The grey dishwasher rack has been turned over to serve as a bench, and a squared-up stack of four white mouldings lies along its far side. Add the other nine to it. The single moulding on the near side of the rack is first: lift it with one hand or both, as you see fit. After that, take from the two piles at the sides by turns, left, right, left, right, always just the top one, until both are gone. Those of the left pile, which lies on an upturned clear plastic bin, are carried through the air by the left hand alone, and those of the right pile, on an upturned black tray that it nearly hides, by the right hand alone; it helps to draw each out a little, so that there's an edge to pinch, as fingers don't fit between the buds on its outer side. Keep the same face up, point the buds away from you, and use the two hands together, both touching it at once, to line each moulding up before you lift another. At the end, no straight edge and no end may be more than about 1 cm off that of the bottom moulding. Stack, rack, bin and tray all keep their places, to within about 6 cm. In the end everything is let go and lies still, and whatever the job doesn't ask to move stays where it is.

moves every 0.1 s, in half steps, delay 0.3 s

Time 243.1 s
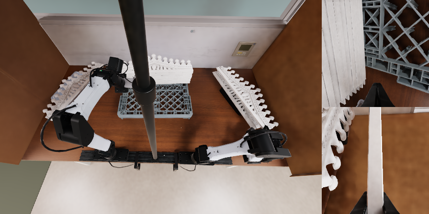C561 R655691321544494590502400492012 L451666377513585551502551414000

R487368511523494508490
R493362509521498506490
R482372520516494503490
R470386531514490501490
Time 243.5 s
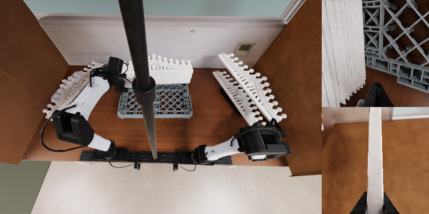C561 R652671324539485591502401483012 L451666377513585551502551414000

R455422542512484501490
R448450548510482501490
R461468537508486501490
R455480538506488503490
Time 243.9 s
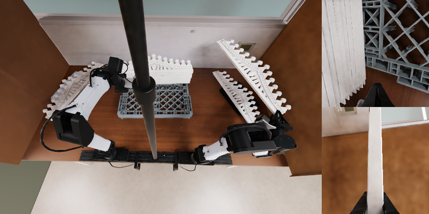C561 R646655328533481592505403478012 L451666377513585551502551414000

R451484540506488503490
R449482540506488502490
R447482542506486500490
R445482545506486502490
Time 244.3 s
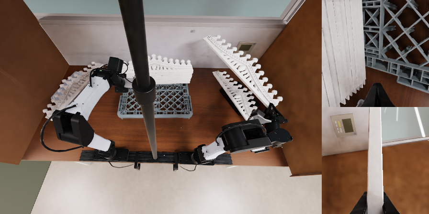C561 R637652336521480596509403478012 L451666377513585551502551414000

R443484545506486502490
R442484547506484502490
R444484547506484502490
R446484547506486503490
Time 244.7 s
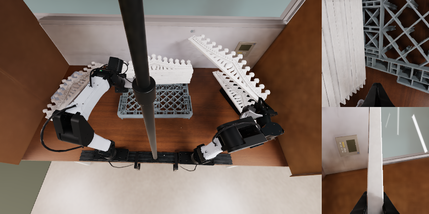C561 R626652344509480598511403479012 L451666377513585551502551414000

R446482547506486503490
R446482547506486503490
R450486546506488503490
R452488548504490504490
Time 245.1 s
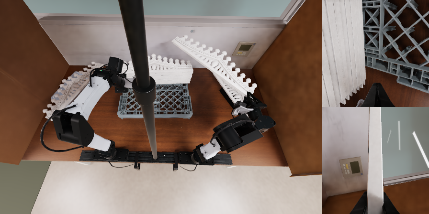C561 R613652353494480598514403481012 L451666377513585551502551414000

R450488550502490504490
R454486548504492500490
R456482550505492494490
R458482554505492494490
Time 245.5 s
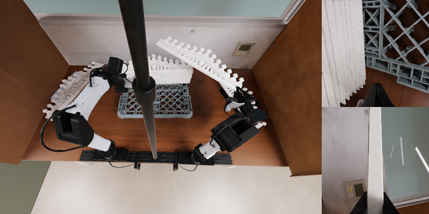C561 R599653362478482596519403486012 L451666377513585551502551414000

R460478553507494491490
R461472557509492487490
R461472559509492487490
R465474561507492487490
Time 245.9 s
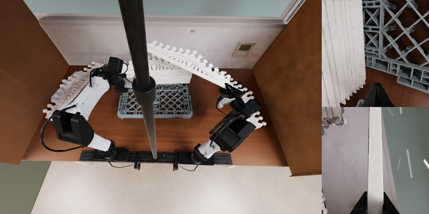C561 R588655369467484593521403491012 L451666377513585551502551414000

R463480563507492489490
R461484567507490489490
R463488567505490492490
R461490567503490492490
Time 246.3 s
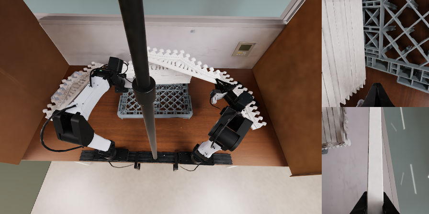C561 R577654376455486588518402494012 L451666377513585551502551414000

R460488570505490492490
R459488568507490489490
R458490570505488490490
R456490570505486490490
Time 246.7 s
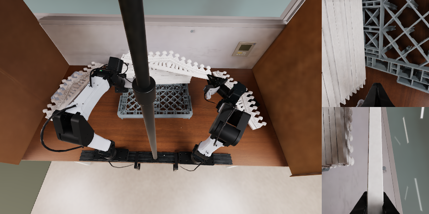C561 R565655385442489581516401498012 L451666377513585551502551414000

R455488568507486489490
R474488550507494493490
R480492544507496493490
R483496543506496496490
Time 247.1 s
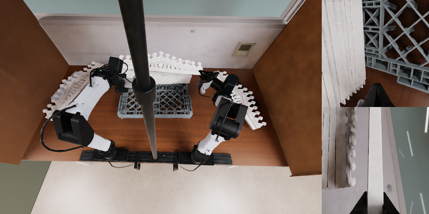C561 R556656393433492574513401501012 L451666377513585551502551414000

R480496546506494496490
R481498542506496496490
R487496535506496496490
R496492528506500498490
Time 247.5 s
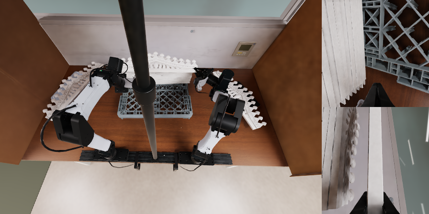C561 R550656398428493570510401501012 L451666377513585551502551414000

R502496522
R506502520
R506506520
R505512518
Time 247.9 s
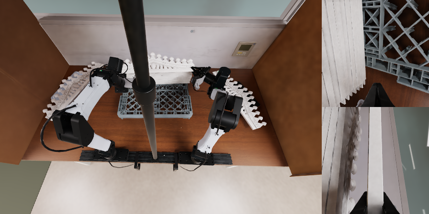C561 R547658400426494567509400501012 L451666377513585551502551414000

R505514516
R505512514
R505512514
R505510512
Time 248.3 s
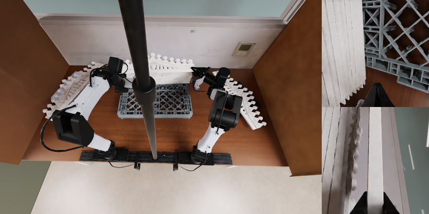C561 R547659401426494567508400500012 L451666377513585551502551414000

R503510512
R505508512
R505508512
R505506510
R503500508
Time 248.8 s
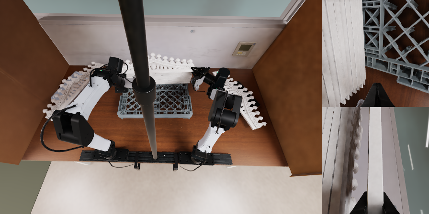C561 R547659401426493567508400499012 L451666377513585551502551414000

R502496506
R502496504
R500496504
R500496502
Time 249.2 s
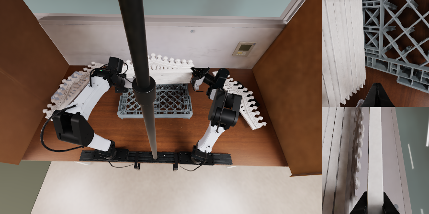C561 R548661402427494568508400499012 L451666377513585551502551414000

R500496502
R500496502
R500496502
R500496502
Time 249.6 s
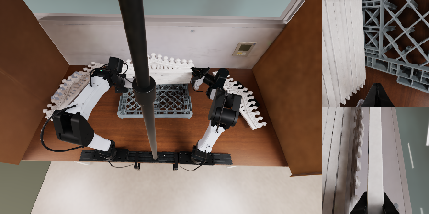C561 R548661403427494568508400499012 L451666377513585551502551414000

R500494502
R500494500
hold
hold
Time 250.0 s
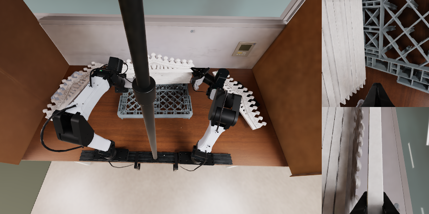C561 R548661403427493568509400500012 L451666377513585551502551414000

hold
R500508500500500498490
R500520500500502496490
R500528500
R502536500500502494490
R502540500
R500540498
R500536496
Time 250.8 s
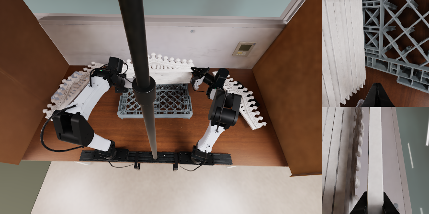C561 R548661403427494568508400499012 L451666377513585551502551414000

R500532494
R497528492498500498535
R497528492498500500535
R497528492496500500522
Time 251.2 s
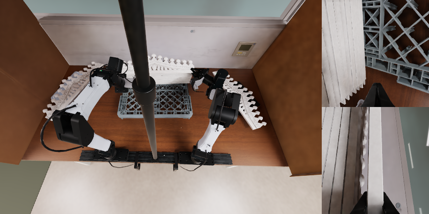C561 R548664404427494568507400498012 L451666377513585551502551414000

R497532492494500500500
R497530492
R500524494
R500518476
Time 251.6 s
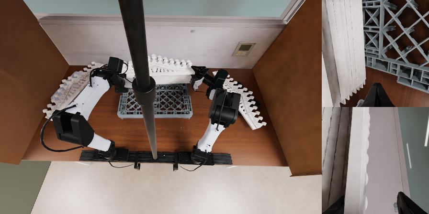C561 R548664404427493569507400497046 L451666377513585551502551414000

R501512458
R503504440500500496500
R504482431503500494500
R504470446495506488500
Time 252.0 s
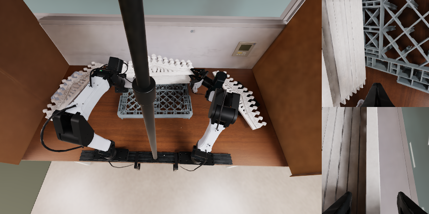C561 R548669402428495569508400501046 L451666377513585551502551414000

R501476466485512485500
R499468482486518477493 L499504508
R502462494490522471493 L497508518496500500500
R500460502489522469493 L498514528492500501500
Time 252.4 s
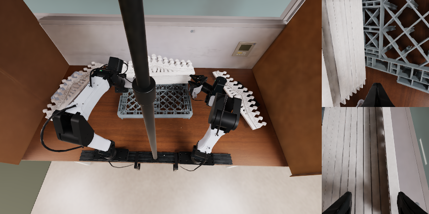C561 R546673393429504570509401514046 L451666377513585551502551414000

R501450510489522467500 L499518540490502501500
R505446514489522469493 L497524540488502499500
R505446516487522469495 L493522541488502499500
R507448515486524471492 L495520537488502499500
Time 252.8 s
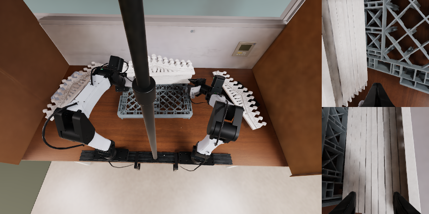C561 R545677388436526572503407537037 L452667380513586550501550414000

R507450513486524471494 L497518534490502499500
R509448511484524473492 L498514524492502499500
R509448511482524475495 L497510514
R509450513480526478492 L497506508
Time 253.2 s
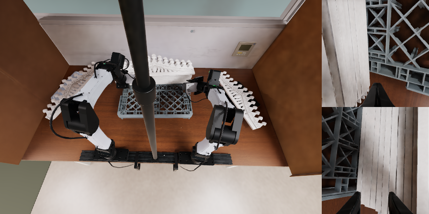C561 R543677387448548570496416555027 L451669386513588545501545411000

R507458513478528478494 L495506506
R507474513474528480492 L495508506
R509480513472530480495 L495510506
R509480513472530480495 L496508504
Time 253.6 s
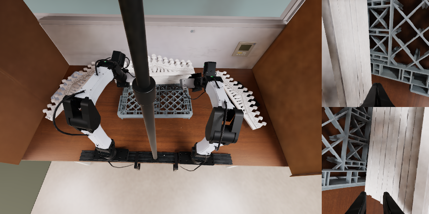C561 R542674386461566564491428569017 L452670387513589543500544410000

R507476513472530482500 L498504502
R507476515481526486500
R508478519489522489500
R506484524498516494500
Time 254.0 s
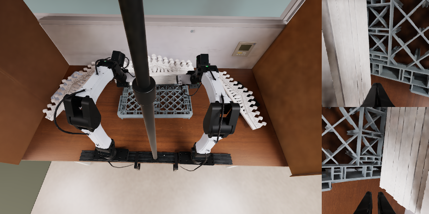C561 R542675384476583550492447584007 L451671388513590542500542409000

R504490528502510498500
R502492526504506500500
R502490522
R500486522506502502495
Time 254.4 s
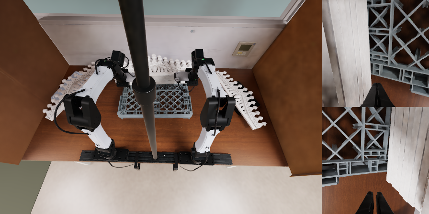C561 R542676386486589543497456590006 L451671388514590542500543409000

R498484526508502501495
R498486528508502501500
R498488526508502501500
R498482522508502501500
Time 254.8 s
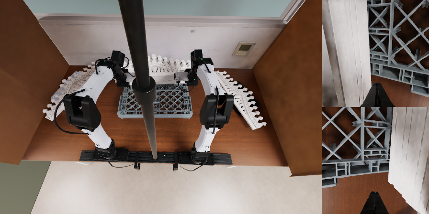C561 R543678387487590542498458590000 L451671388514590542500542409000

R497478518508502503500
R495476516508502503500
R495476516508502503500
R497476516508500503500
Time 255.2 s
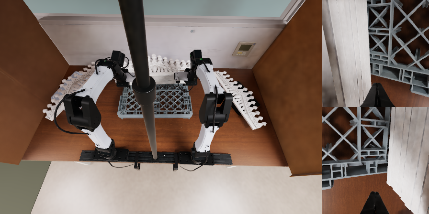C561 R543680389488590542498458591000 L451671388514590542500542409000

R497476516508500503500
R497480512506500502500
R497488506
R496494502
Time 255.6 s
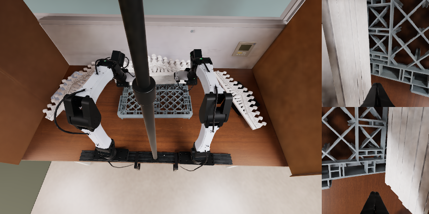C561 R543679390488589543498456590000 L451671388514590542500542409000

hold
hold
R499496508504500502500 L499496508506500500500
R497490516508500501500 L499490518510498499500
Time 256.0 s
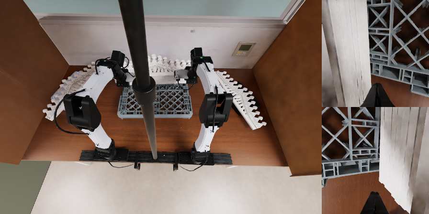C561 R543677391488588545499454589000 L451671388514590542500542409000

R498484524512500501500 L498484528514498501500
R498480526514500501500 L499480532516498501500
R498480528514500503500 L497476536518496503500
R498480528514500501500 L495474539518496505500
R496478528514500501500 L493476539518494505500
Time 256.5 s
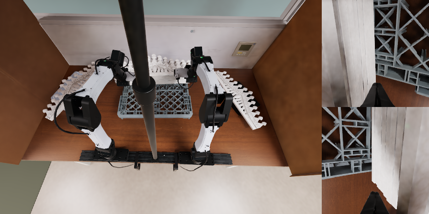C561 R543675394488586550499450586000 L451670391514588546501546411000

R497476532516500503500 L493476541520494504500
R498476530516500501500 L493474539520494504500
R498476526514498501500 L493474535518496505500
R499482516510498501500 L494478525514496505500
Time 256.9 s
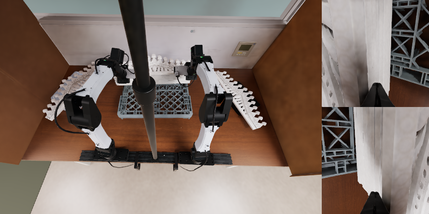C561 R542672399487581557499443582000 L451666396514584553502553415000

R499486510506498502500 L493482519510496503500
R498490504 L495486512508496503500
R498490504 L495486512508498503500
R500490502 L495486512508498503500
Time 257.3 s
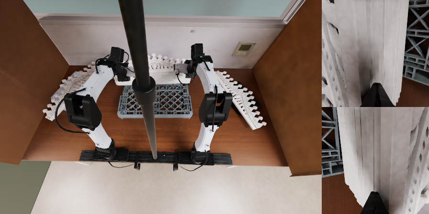C561 R542670403487578561500438579000 L451665399513580558502558419000

R500492502 L495486510506498503500
R500494502 L497490506
R500494502 L498492506
R502494502 L500496502
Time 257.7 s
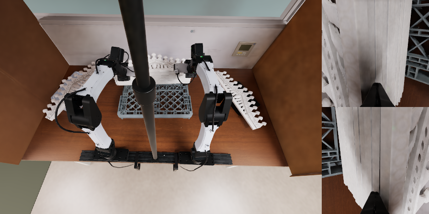C561 R542670404487578562500438578000 L451664400513580559502559420000

R502494502
R502496500
R502496500
hold
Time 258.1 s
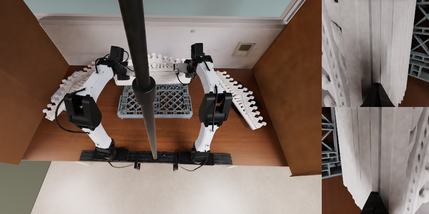C561 R542670404486577562500437578000 L451663400511579560502561420000

hold
R503498486 L501500486
R502498472 L502500470
R500500450 L486504449504496502514
R498498430 L472508426506490503507
R494496426494502498500 L450512424508484505505
R488500431490502499500 L432520433511478507500
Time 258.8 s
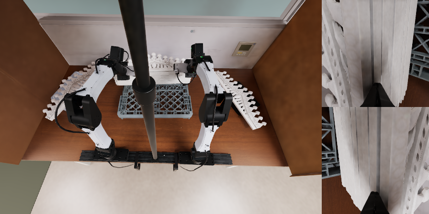C561 R541670403486577563499437577000 L450663400511578561502561421002

R482510433488502497500 L423532438509474507500
R482518433484504497500 L413538439507470509506
R484518433484506497500 L413536439509470509506
R486514433486506497500 L413534441509472509500
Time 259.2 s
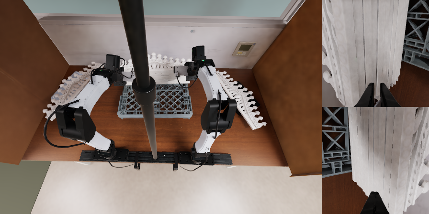C561 R540667394484577562498437577000 L442664390503572569506569428007

R491514439486506497500 L413536439509472507505
R493514444488508497500 L415538439509472509505
R496516448488508497500 L419540438509474509500
R500518456488508497500 L419542438509474511506
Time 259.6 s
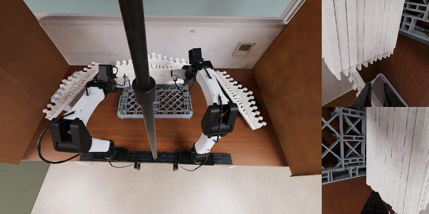C561 R536667387484579559497440580000 L431666384491566575511575435014

R503516468490506499500 L419544438507474511506
R506516473492506499500 L421546438505474510500
R506516473492506497500 L421546438505476510505
R508518475492506497500 L423544438507476509505
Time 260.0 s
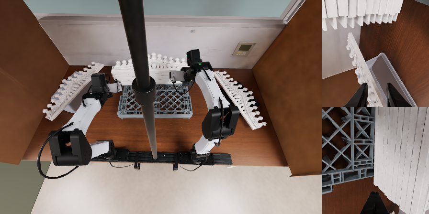C561 R534666383484581557498442582000 L417669378476557579517582445021

R508518475492506497500 L425546438507476509500
R505512482496504498500 L427548440507476509506
R503506488 L429550438505476508506
R502502494 L431552437505478508500
